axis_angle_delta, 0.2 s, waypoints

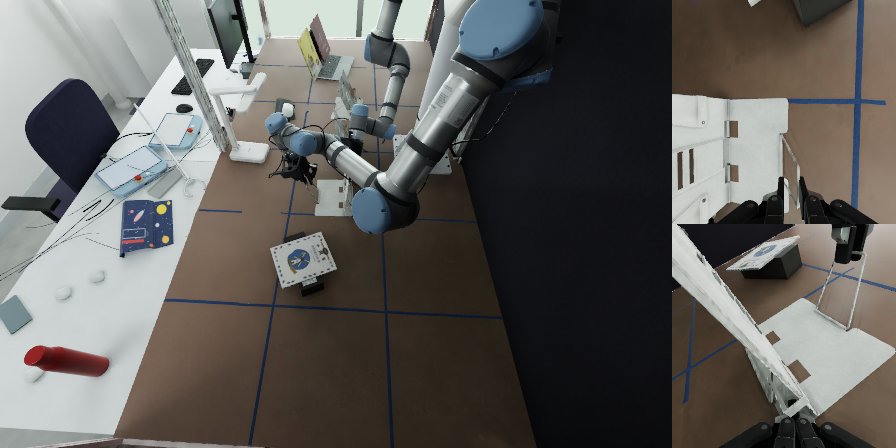R 350 200 18, 14 72 -68, 82 -47 -33, 0. L 522 291 96, -27 0 -96, 96 0 -27, 18. Camera 375 1096 1008, 2 -55 -84, -100 -3 0

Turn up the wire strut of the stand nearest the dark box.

right position: 0.0 -0.1 -0.4; rotation: -0.95 0.17 -0.25 0.5; gripper: 0.0
left position: -4.9 -0.1 0.5; rotation: 0.84 0.55 -0.04 0.2; gripper: 1.8
